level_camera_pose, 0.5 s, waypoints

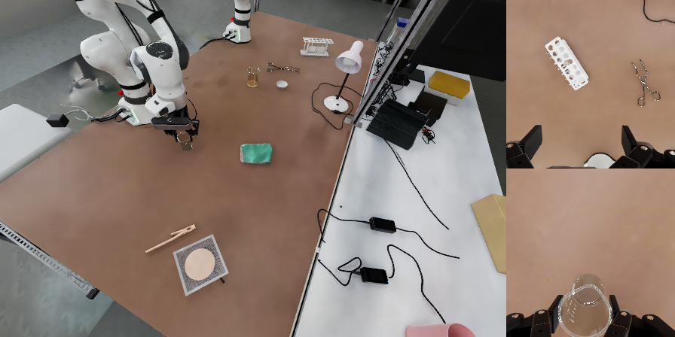R -234 641 595, -1 100 0, -100 -1 -6, 55. L 442 237 1602, -6 100 3, -51 -1 -86, 89. Camera 760, 6 81 58, 100 -7 0
R441660399499600500400499494055 L611559650494600503449499414089

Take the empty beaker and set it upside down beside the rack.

R451654410505599512400506495015 L604569638489598481446478419088
